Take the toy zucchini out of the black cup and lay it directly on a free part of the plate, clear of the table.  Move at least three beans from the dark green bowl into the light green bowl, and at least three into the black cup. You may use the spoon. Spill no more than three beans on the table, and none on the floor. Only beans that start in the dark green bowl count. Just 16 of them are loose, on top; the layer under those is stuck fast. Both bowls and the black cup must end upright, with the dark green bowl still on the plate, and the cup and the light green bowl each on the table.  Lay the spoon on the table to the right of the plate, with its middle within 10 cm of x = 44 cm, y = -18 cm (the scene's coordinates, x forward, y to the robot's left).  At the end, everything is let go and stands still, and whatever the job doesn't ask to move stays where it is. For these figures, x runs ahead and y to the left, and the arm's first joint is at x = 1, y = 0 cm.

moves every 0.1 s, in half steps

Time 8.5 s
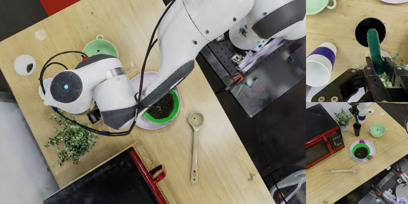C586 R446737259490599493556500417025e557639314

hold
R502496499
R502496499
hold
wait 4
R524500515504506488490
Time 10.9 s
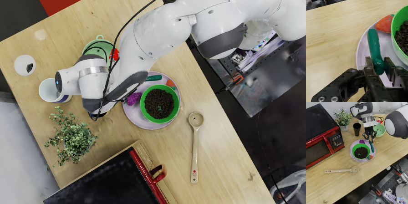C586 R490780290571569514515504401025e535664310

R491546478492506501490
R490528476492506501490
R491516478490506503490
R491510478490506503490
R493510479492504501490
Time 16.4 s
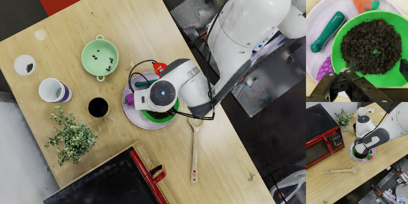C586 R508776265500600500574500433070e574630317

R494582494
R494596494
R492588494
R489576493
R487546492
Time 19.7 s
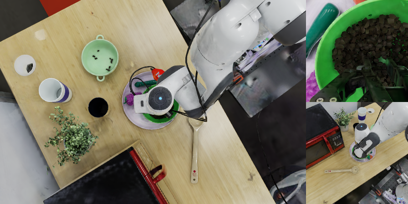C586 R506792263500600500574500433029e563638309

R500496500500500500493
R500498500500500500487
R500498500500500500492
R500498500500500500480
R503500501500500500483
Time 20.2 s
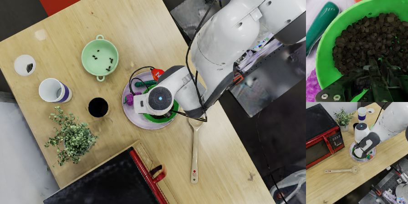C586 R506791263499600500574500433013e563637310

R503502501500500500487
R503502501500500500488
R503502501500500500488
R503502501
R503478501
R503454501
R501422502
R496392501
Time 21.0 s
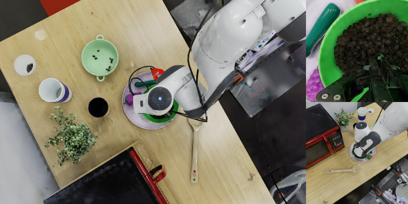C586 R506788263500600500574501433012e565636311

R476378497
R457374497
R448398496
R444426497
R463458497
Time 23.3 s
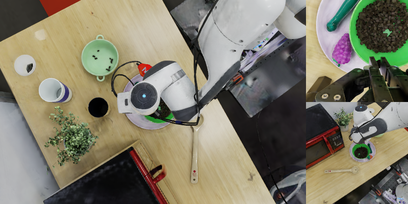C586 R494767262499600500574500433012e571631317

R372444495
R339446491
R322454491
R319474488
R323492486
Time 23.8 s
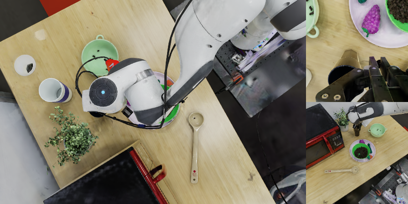C586 R467755263499600499574500432012e562636316

R354508485
R383516483
R424516485
R454510488
R474504492
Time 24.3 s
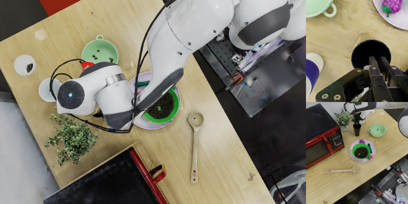C586 R451756261500600499574500433012e551645312

R484500495
R489498497
R491500499
R496502499
R497504499
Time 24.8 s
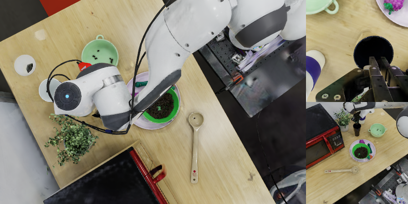C586 R450756261500600499574500433012e550646312

hold
hold
hold
hold
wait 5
R501520502
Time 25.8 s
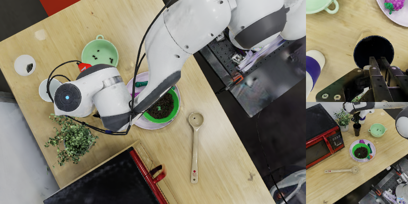C586 R450756261499600500574500433012e549646311

R499540503
R499562503
R496576501
R496576501
R496570501
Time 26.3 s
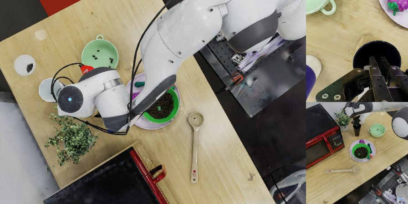C586 R450766261501600501574500433012e546650310

R498546501
R498524501
R498508501499500503514
R498500501499500503513
R498498501499500503516
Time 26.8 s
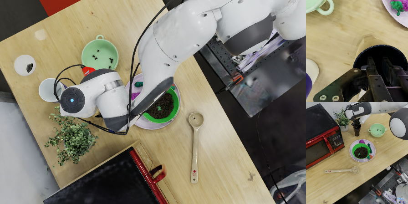C586 R450771261501600501574500433022e545652309

R498498501499500503506
R500472500
R501446502
R513404502498508501540
R527372506500516500540
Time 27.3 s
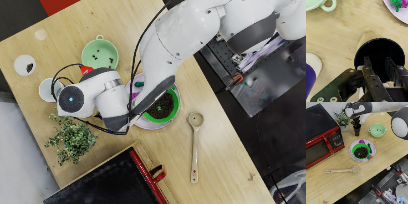C586 R448764260499600499573500432033e547649310

R570400509501546497540
R611444512501574497533
R646496515503594495524
R664530518503602495515
R662542521501606497506
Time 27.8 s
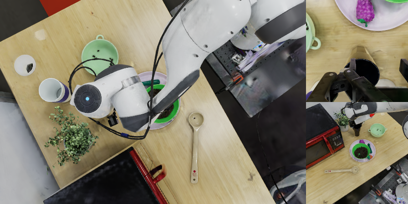C586 R465757260500600500534500406070e559639312

R657544524500610500500
R649542525501610502500
R645542524501610502500
R638542522501610502500
R631544520501610502500
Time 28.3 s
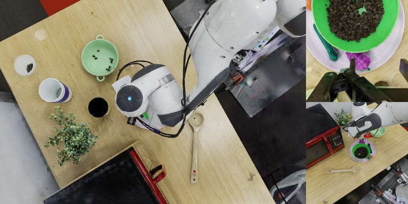C586 R489768261501600500466501406070e569633314

R620544520501606502500
R611542518501602502500
R590532517501582502500
R570522515501562502500
R544508513499538503500
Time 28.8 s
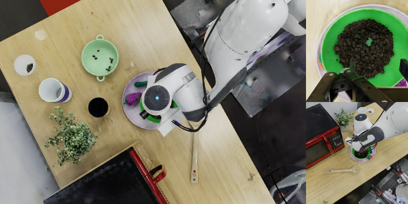C586 R505776263500600501423501436070e574631314

R527498510498522501500
R516492510500512500500
R513490506500508500500
R514492504
R514494504
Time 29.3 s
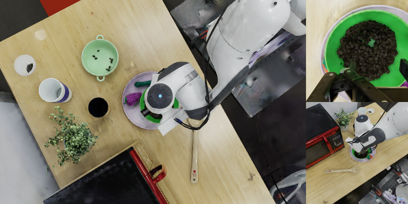C586 R506776264500600500419500441070e574631315

R514494504
R509496503
R505496503
hold
hold
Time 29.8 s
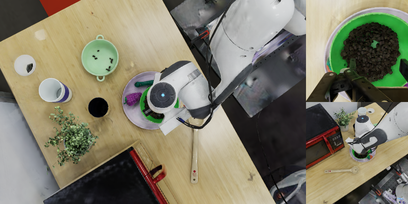C586 R508775264500600500418500442070e575630315

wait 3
R500530500
R500556500
R499584498
R496602495
R493600492
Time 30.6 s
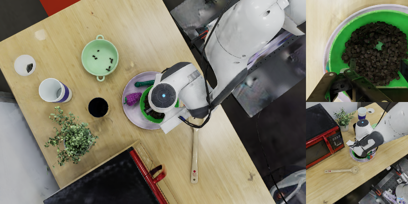C586 R509783266500600501418501442070e572633312

R494588487
R491560484
R488536483
R487520481
R487512481
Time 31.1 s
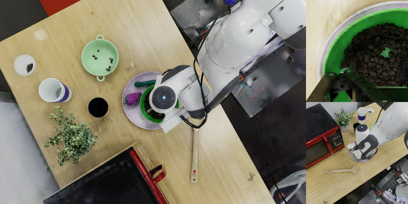C586 R509791266500600502418501443070e567637307

R488510483
R491512484
R492512488
R492512494
R493508498
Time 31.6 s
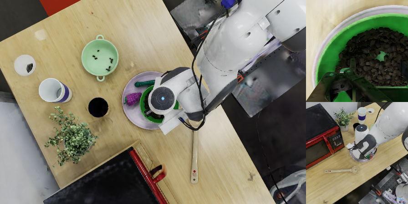C586 R508793264500600501418500442070e566638306

R496504499
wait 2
R503496501
R503496501
R503496501
R503496501
R503496501
R503496501
R503496501
R503494501500500500492
R503492501500500500492
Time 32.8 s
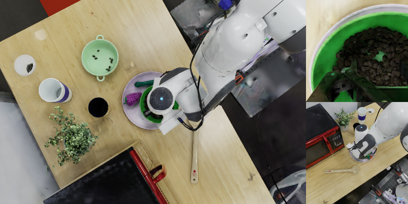C586 R508793263500600500419500442065e565638305

R503490501500500500487
R506492504500500500492
R506492504500500500486
R506494506502500499492
R506494506502500499487
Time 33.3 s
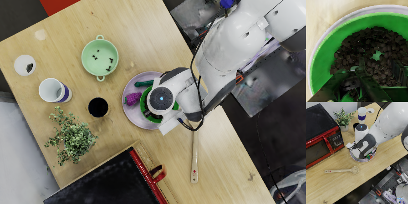C586 R507792263499600500419499442045e566638306

R509494508502500499493
R509496508502500499486
R509498508502500499492
R506498506502500499488
R503496503502500499494
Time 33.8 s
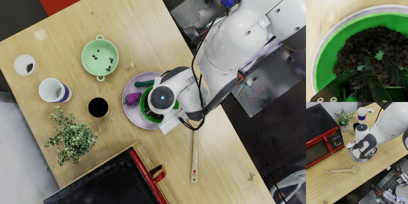C586 R508792264500600500419500442026e566637306

R501496502502500499487
R498498501502500499492
R498500501500500500479
R498502501500500500485
R498502501500500500488
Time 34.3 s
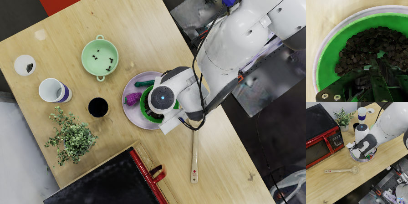C586 R508791264500600500419500442012e567636307

R498502501500500500488
R498502501500500500489
hold
R498476501
R498450501
R494416502
R493392504
R475386521
R459392536
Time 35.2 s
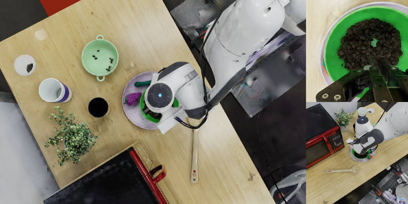C586 R506777266500600501419500442011e573632314

R452420545
R450446546
R464474531
R479492513
R489500499
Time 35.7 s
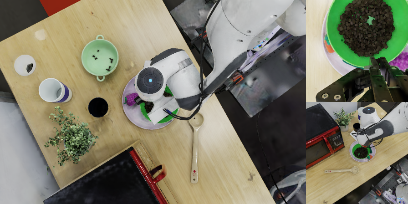C586 R499768273500600500417500444011e577628321

R494502494
R494502494
R494502494
R494502494
R494502494
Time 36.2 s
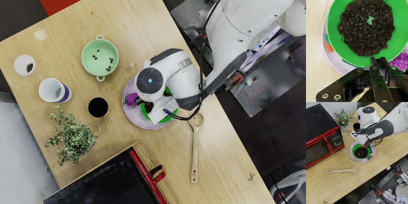C586 R499768273500600500418500442011e577628321

R494504496
R496504495
R497504497
R499504498
hold
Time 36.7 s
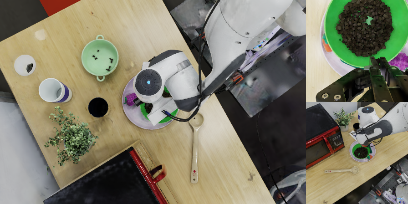C586 R498769272500600501419500442011e576629320

hold
hold
hold
hold
hold
hold
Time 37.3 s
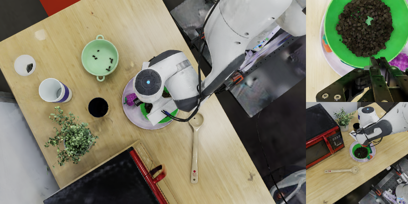C586 R498769272500600500419500442011e576629320

hold
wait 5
R480494515500498500490
R461490529
R424486558500482500490
R396486582502468499490
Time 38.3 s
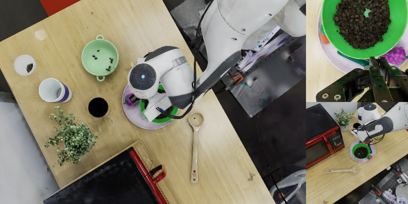C586 R493767276499600499422499438011e575629321

R374492598502444499490
R363502604502426499490
R362512600504412499490
R363520597504404499490
R363530591504402499490
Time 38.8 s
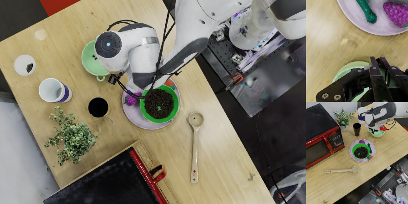C586 R469765296498600499461498408011e565633322

R365536588503402497490
R379564575503418497490
R394590562503432497490
R422614538503456497490
R442628521504474499490
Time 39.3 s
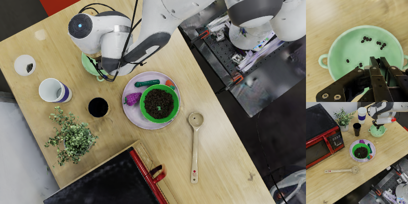C586 R452775311501600499505499400011e549642322

R456616508503486501490
R467596502501492502490
R473560500
R477530501
R479510501
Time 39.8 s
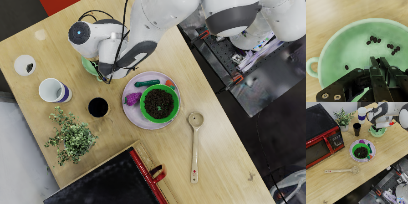C586 R449789311502600500510500400011e541651321

R483504499
R487504500
R490506501
R492506502
R492506502
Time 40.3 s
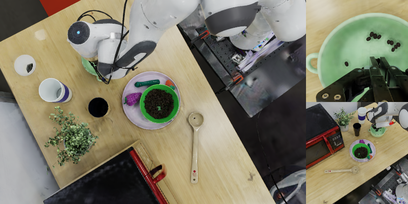C586 R448789311501600500510499401011e540651321

R494506502
R496504501
hold
hold
hold
hold
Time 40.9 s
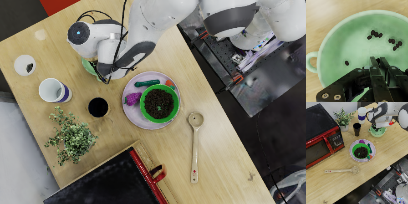C586 R447790311500600500510500401011e540652321

R502498499500500500518
R503498501500500500518
R503498501500500500517
R503498501502500499508
R504472499
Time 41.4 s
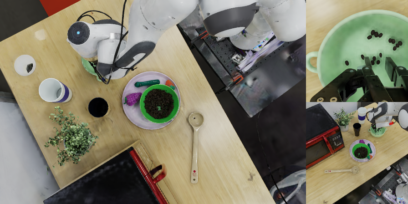C586 R447790311500600500510500400029e540652321

R505446496
R514400491
R527362487
R563354462
R598364441
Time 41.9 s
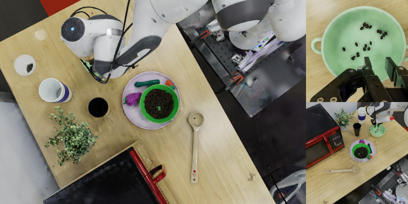C586 R446773307499600499512499401029e547645322

R641412416503504497500
R669456400503504497500
R684490394503504497500
R684506394
R678508395
